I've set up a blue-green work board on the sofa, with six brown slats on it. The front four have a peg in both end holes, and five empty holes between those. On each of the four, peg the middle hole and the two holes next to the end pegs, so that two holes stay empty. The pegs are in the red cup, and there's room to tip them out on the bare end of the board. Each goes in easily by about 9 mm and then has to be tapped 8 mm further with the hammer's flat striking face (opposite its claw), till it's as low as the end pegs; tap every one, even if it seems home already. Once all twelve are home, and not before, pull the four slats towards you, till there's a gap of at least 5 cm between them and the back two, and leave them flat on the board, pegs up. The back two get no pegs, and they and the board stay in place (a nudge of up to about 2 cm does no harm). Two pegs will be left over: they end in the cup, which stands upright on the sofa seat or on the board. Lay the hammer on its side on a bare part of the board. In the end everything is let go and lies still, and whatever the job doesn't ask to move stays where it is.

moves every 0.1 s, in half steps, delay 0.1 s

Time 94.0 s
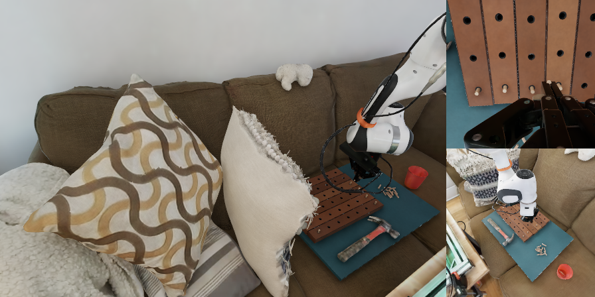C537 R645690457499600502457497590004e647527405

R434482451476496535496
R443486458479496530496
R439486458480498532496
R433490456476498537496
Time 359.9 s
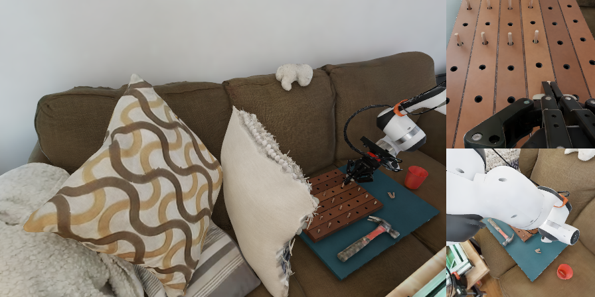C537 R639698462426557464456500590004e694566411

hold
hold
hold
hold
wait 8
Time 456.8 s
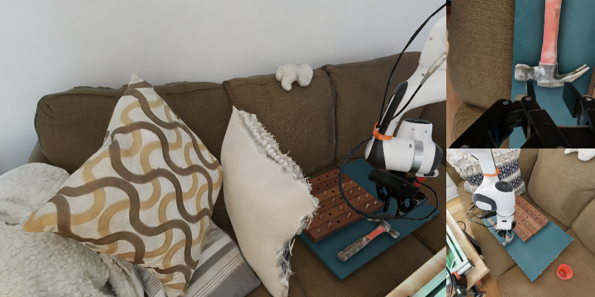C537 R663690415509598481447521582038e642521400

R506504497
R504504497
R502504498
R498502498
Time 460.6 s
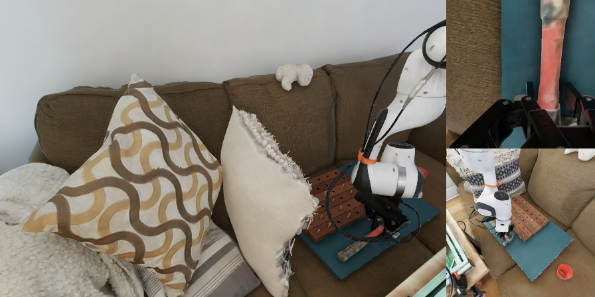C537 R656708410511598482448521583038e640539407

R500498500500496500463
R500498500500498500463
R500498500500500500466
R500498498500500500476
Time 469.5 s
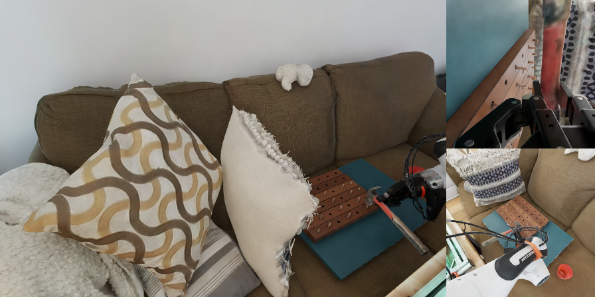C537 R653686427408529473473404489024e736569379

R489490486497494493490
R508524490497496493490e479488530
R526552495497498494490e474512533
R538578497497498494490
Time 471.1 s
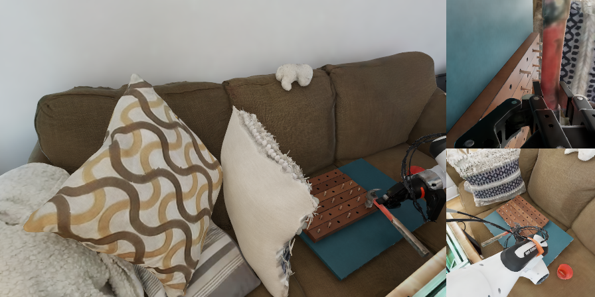C537 R654689426408528472473404490024e733566384

R512464500499498494490e488442521
R497450496499496492490
R484440491499494492490
R474450505501494492490
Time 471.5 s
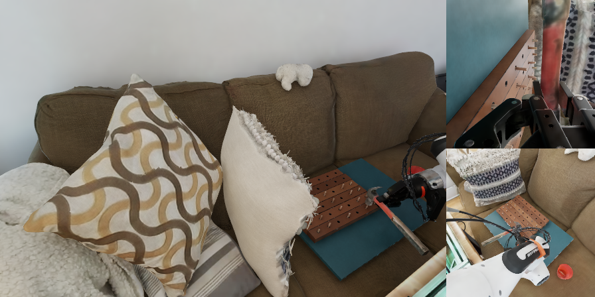C537 R654686427408528473473404491024e733565385

R471466518499494494490
R479480518499496494490
R484490521497496494490
R488494525497498494490
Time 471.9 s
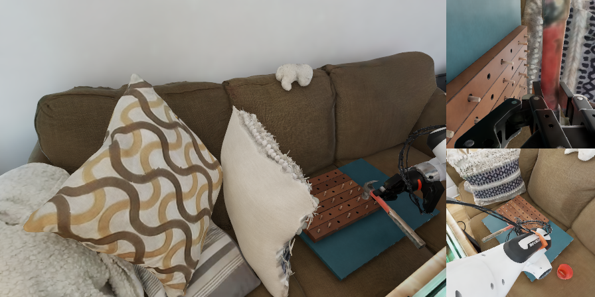C537 R649682429408529472473404489024e731561387

R491496528495498495490
R493496530495500495490
R496504523495500495490
R499510516495500495490
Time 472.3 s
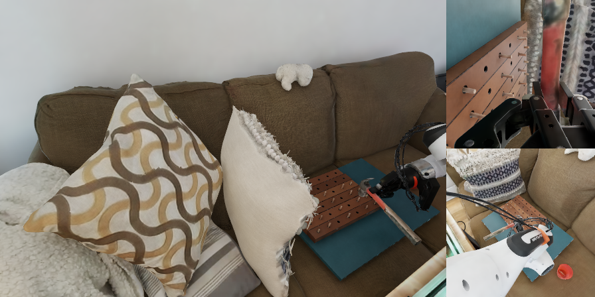C537 R647682432409530472472405489024e730561388

R500514512
R502520510
R501524508
R503522506
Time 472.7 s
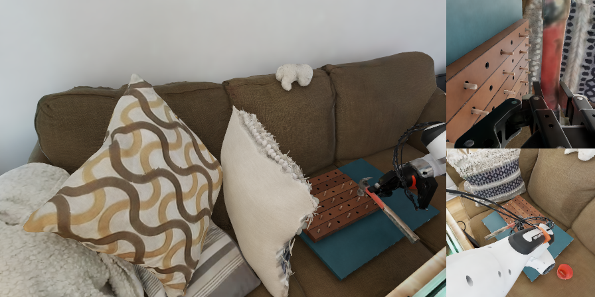C537 R647683433409530472472405489024e729562389

R503518504
R505514503
R505512503
R507510503
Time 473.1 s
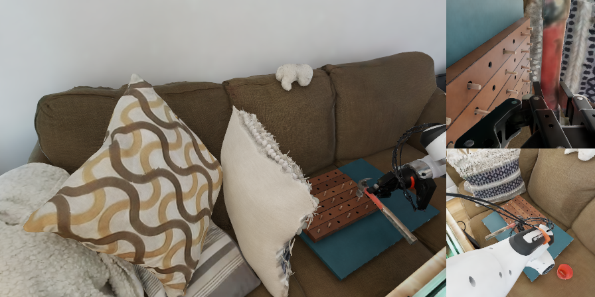C537 R647684433409530472472405489024e729563389

R507510503
R504508501
R502504502
hold
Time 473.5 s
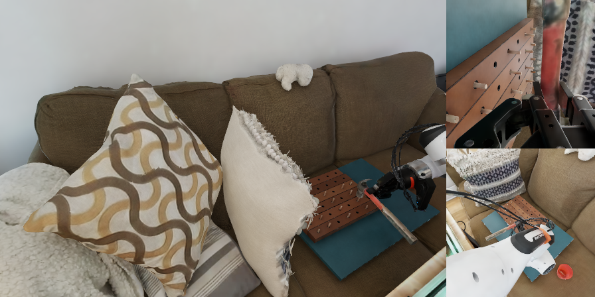C537 R647685434409531472470405490024e728563390

R502496498
R504494497
R503494495
R503494495
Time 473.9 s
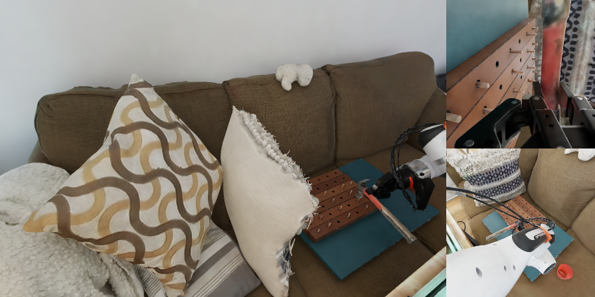C537 R647686434410531471470405491024e727563391

R502494498
R502494498
R502494500
R502496500
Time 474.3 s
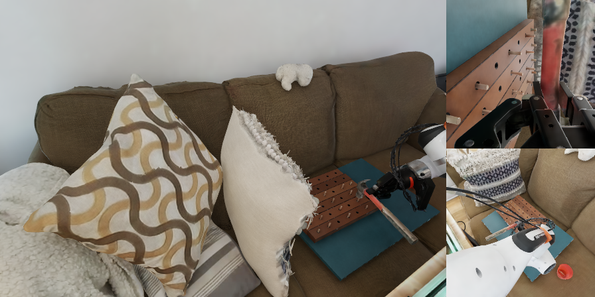C537 R647685434410531471470405491024e727564391

R502496500
R513524502
R523552504
R534578506
R525580505
R507526505
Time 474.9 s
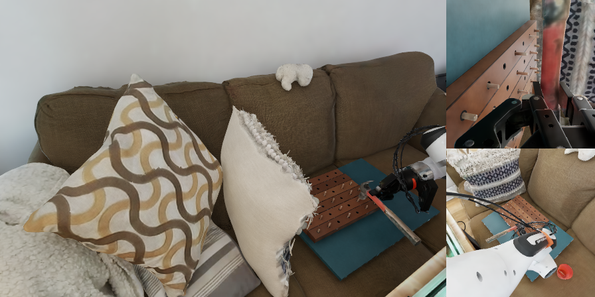C537 R651687434409528471473404493024e727565391

R500478502505498495490e494462509
R484474499505498493490e492450512
R464472492505498495490
R467488488505498495490
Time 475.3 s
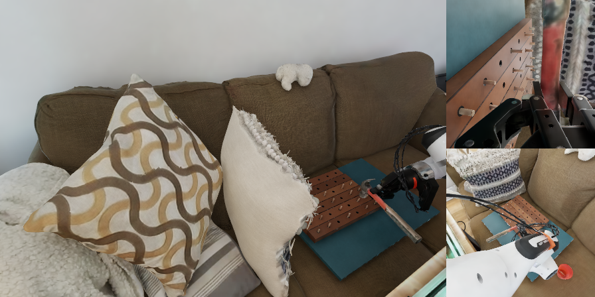C537 R651684435408528471473404493024e727565391

R473506489505498495490
R495540493505498495490
R512570498507500495490
R523596502507500497490
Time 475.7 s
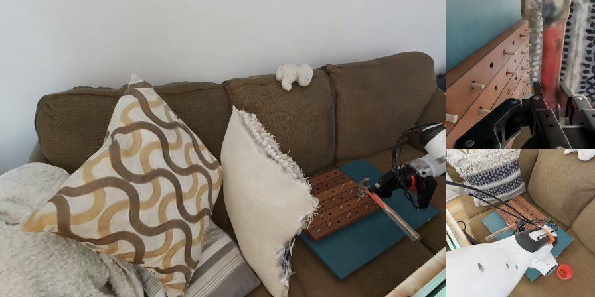C537 R650686434409530470471404493024e726564392

R519592505506500499490
R503526504e486514511
R494468503e495456507
R477464498505498495490
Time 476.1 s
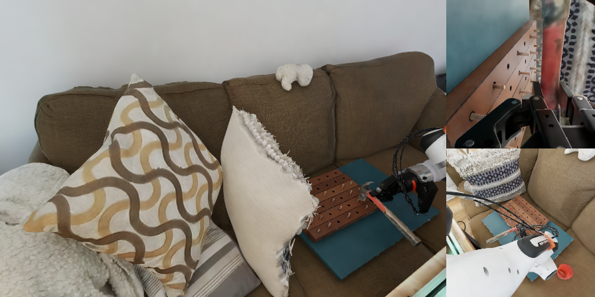C537 R651687435408528472473404493024e725565393

R464466490505496493490
R467484486505496493490
R477502486505498495490
R496538491505500495490
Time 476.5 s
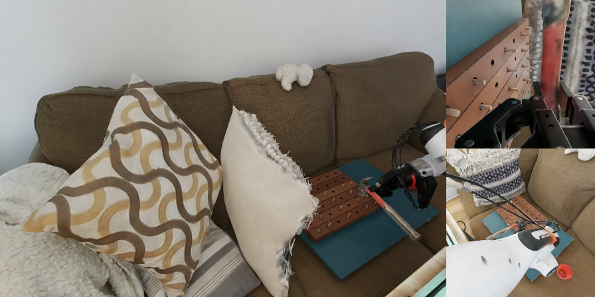C537 R648683434409529470472404492024e724562394

R514568497506500497490
R526594499506500497490
R521594502
R504528501
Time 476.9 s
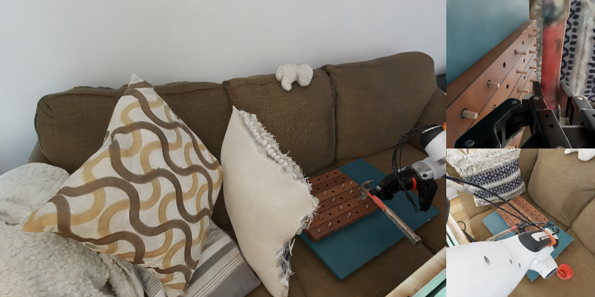C537 R652690435409531472470405492024e724563394

R489458496e497456505
R472432493504496501490e497432505
R461426489
R458446502504494497490
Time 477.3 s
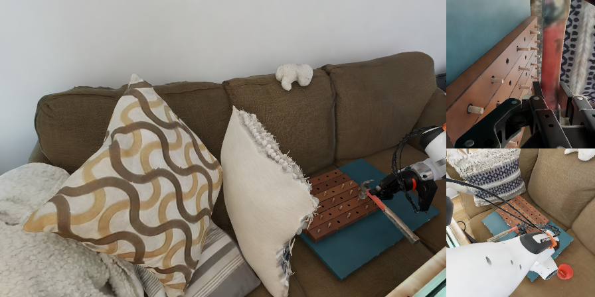C537 R651685436408529472472404492024e723563395

R460474516504496497490
R469494518503498495490
R472506524
R477512529
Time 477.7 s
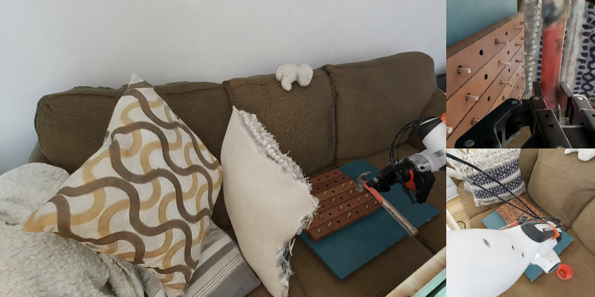C537 R646680438409529470473404491024e721558396

R480514534
R482514536
R485516527
R487524519
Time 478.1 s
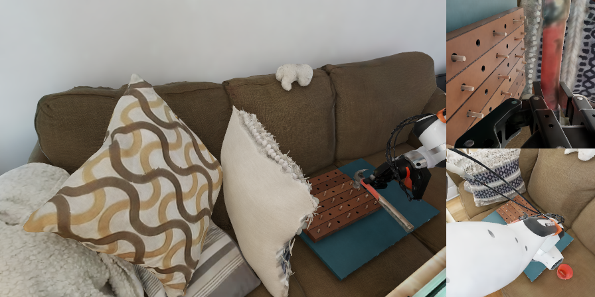C537 R645679441409530470472405490024e720558397

R488530512
R489534508
R489538506
R491542506
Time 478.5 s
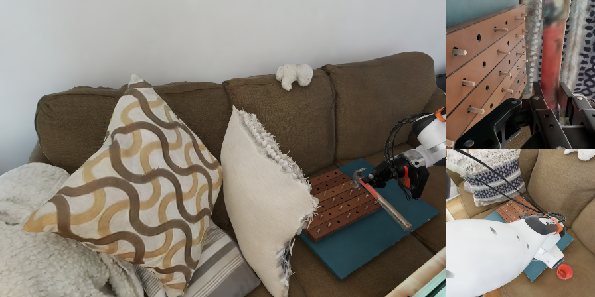C537 R644680442409530470472405490024e719559398

R491538506
R493534505
R493530505
R494528503
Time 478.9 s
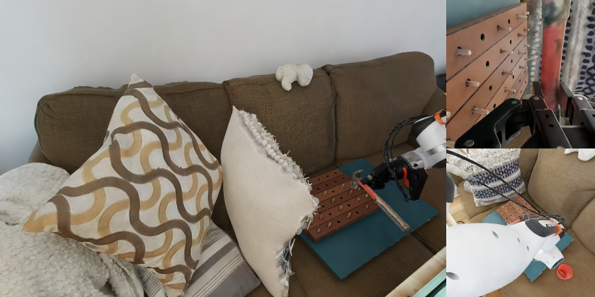C537 R644682442409530471472404491024e719561398

R494526503
R494524501
R496520501
R500512500
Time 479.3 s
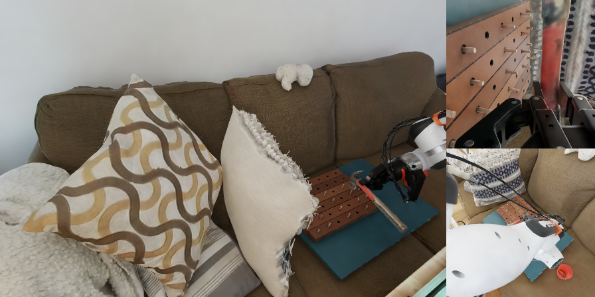C537 R643684443409530472471405491024e719562398

R502506500
R504502497
R504498497
R502498498
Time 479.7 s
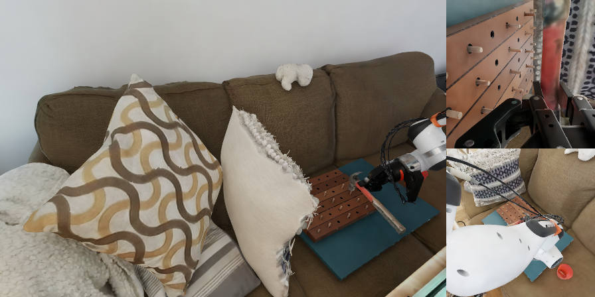C537 R643685443409531471471405490024e718564399

R502496498
R500496498
R500496498
R500496500
R500496500
R500496500
R500496498
R512524500
R523550502
R534578506
R529576505
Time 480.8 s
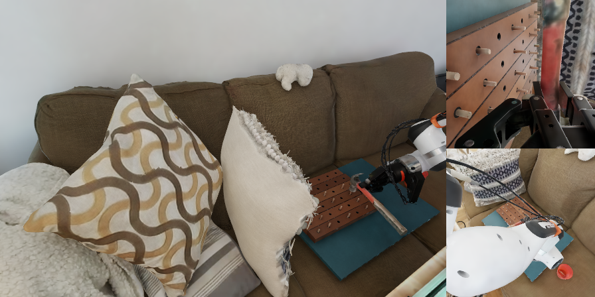C537 R645687443409531471471405491024e718565398

R519524505
R513476502e495460507
R493470497503500493490e492448510
R476468492
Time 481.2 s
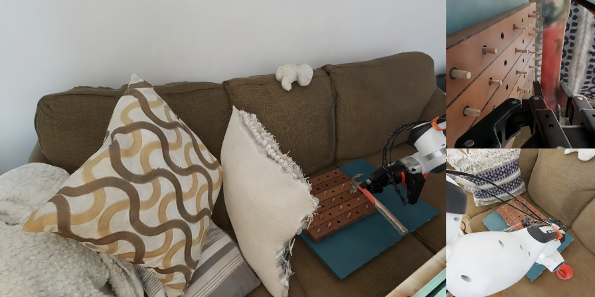C537 R646687444409529471472404491024e718567398

R474478491
R480490491
R497524496
R514552501
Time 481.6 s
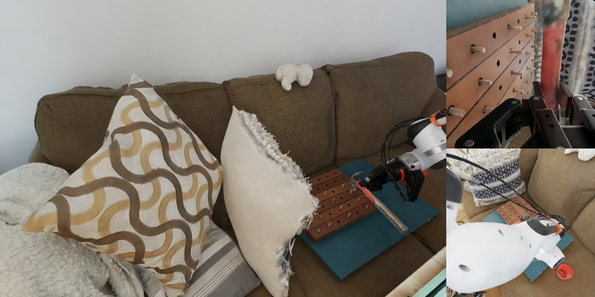C537 R644686443410532469470405490024e717565399

R527578505
R522576508
R510516508
R503466506e493456507
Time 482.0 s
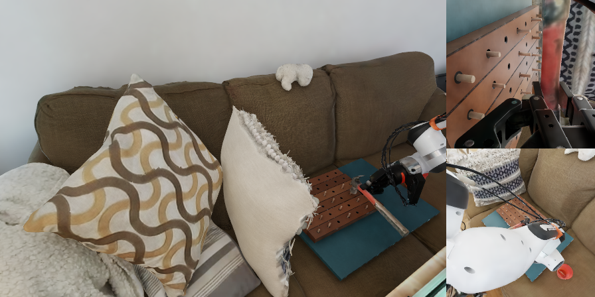C537 R646689443409529470472404492024e717566399

R488462502e492446510
R471460497
R474476493
R480490491
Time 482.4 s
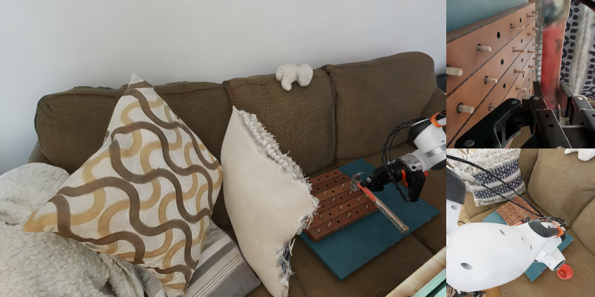C537 R644685443410531470470405491024e716564400

R499524496
R518552501
R529578505
R524576508503502504490
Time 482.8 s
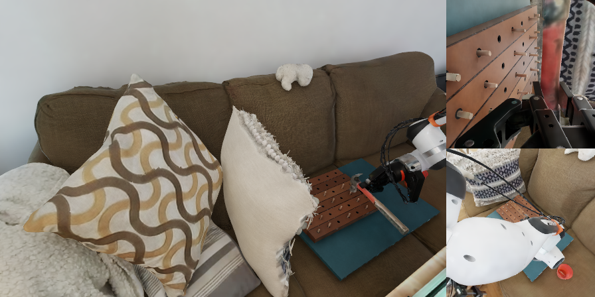C537 R647689443410532470470405492024e716564400

R507512507503502506490
R501464506
R486452503e493438507
R471440497e491426508
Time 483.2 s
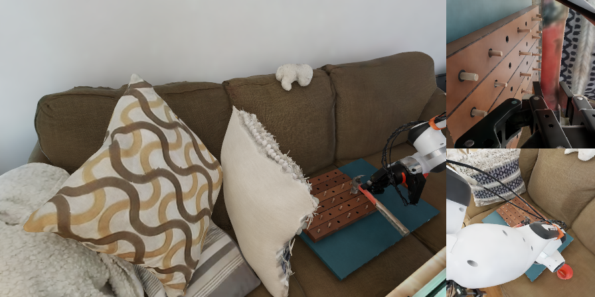C537 R647688443410530470471405492024e715565400

R459448512
R455464523
R466480523
R469490528
